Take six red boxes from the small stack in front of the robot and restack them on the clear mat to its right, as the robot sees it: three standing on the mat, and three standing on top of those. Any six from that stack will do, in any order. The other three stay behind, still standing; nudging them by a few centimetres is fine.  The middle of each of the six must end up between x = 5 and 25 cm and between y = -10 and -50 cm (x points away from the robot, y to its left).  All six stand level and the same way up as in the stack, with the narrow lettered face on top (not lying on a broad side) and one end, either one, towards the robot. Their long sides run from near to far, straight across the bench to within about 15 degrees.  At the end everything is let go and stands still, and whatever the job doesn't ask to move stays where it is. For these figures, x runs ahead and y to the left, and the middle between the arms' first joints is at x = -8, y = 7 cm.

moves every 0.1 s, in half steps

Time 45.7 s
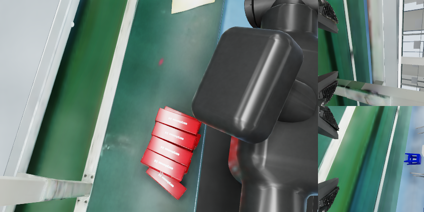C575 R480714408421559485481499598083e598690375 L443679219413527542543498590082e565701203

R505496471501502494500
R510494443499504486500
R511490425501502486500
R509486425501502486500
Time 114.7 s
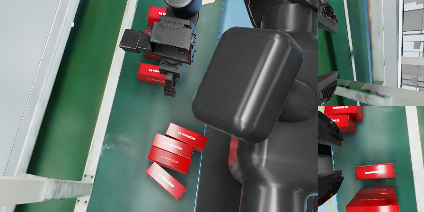C575 R513716326508600497530501595052e530620404 L443679219413527542543498590082e565701203

R534514439499502492500e436534471
R536514439497502492500e444554474
R539514436494504491500
R537512436496504491500
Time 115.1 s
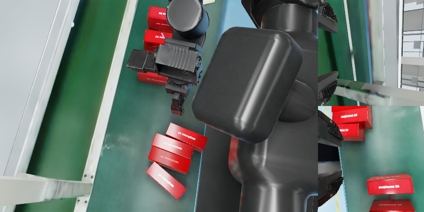C575 R520719313514599495533500594053e517628397 L443679219413527542543498590082e565701203

R535512437496502491500e450574460
R537512436496502489500e456576457
R537514436496504489500
R533514437496506491500
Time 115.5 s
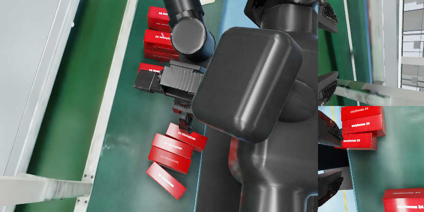C575 R527722301520598492536500593053e508641388 L443679219413527542543498590082e565701203

R530512442497504492500e470570448
R528510450497502494500e482572455
R523508461499502494500
R519506468
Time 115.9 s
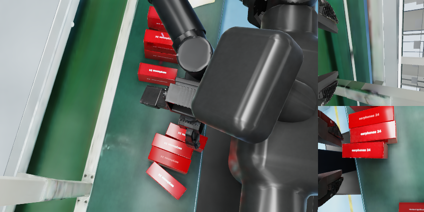C575 R531724291524597491537500593053e503652379 L443679219413527542543498590082e565701203

R513506473e497544472
R513506479e505546481
R515504483
R508502486
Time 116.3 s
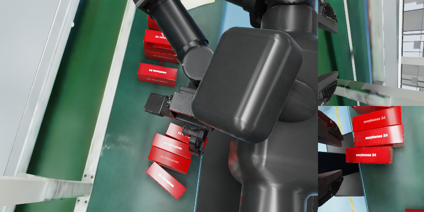C575 R534725287524597491537500593053e502659374 L443679219413527542543498590082e565701203

R504502489
R504502491
R507504493e503516491
R505504493e503516493
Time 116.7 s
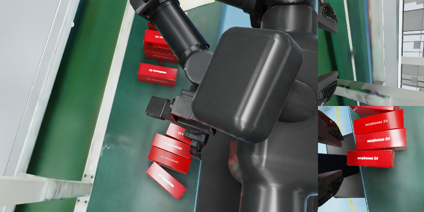C575 R534726285523597491537500593053e502660371 L443679219413527542543498590082e565701203

R507504493
R503502495
hold
hold
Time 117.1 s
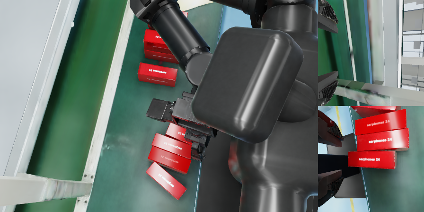C575 R535726284524597491537500593053e502662370 L443679219413527542543498590082e565701203

hold
R500524502500502500500
R500550502500504500500
R501560506
R499558508
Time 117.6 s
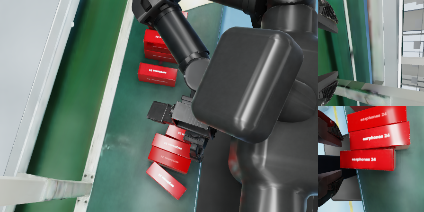C575 R535734284523597490539500592053e503664370 L443679219413527542543498590082e565701203

R499536506
R488516510
R474504511
R475502509
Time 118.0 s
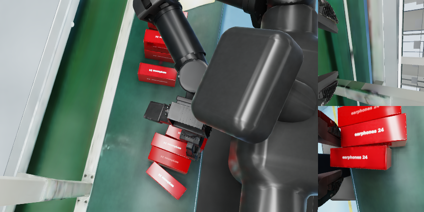C575 R533739286524597490538500592053e505664373 L443679219413527542543498590082e565701203

R486500503500502502466
R494500501500502500466
R494500501500500500474
R496498501500500500481
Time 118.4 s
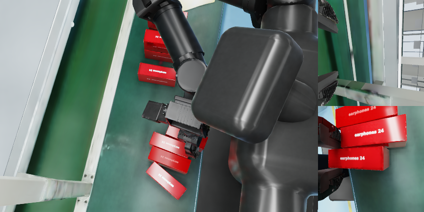C575 R532739286524597490539500592040e505664374 L443679219413527542543498590082e565701203

R496498501500502500481
R496500501500502500481
R498490500
R500482500
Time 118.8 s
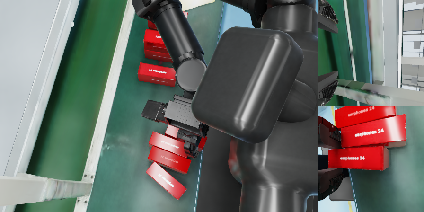C575 R531738286524597490540499592040e505663374 L443679219413527542543498590082e565701203

R500468500
R502460500
R500472498
R500490498
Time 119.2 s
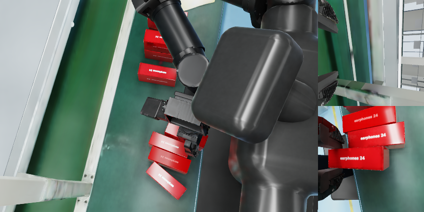C575 R531732286524597490540500592040e504662375 L443679219413527542543498590082e565701203

hold
hold
R495480517
R488462537
R480466548498496502490
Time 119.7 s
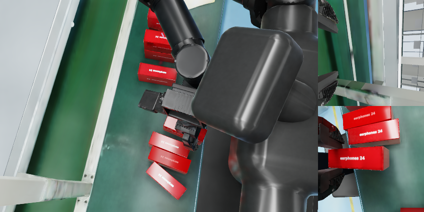C575 R529728291524597490539499592040e507658380 L443679219413527542543498590082e565701203

R477478555499494504490
R479484561501492504490
R479482561501492504490
R478482559501492504490
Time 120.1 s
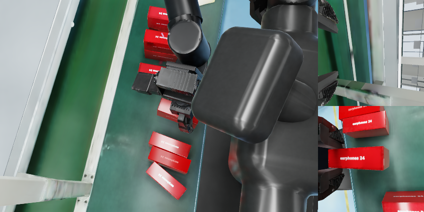C575 R525724304522597492534500594040e515650393 L443679219413527542543498590082e565701203

R476484559501490504490
R476484559501490504490
R475484562501492506490
R475484562503492506490
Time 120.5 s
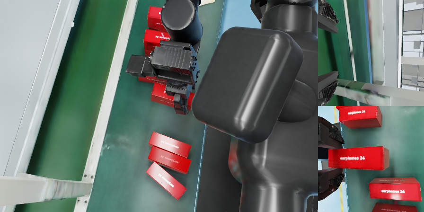C575 R521721316520598494527500596040e526644403 L443679219413527542543498590082e565701203

R475486562503492504490
R474488560501492504490
R475490562501492504490
R478494557501494504490e540470519
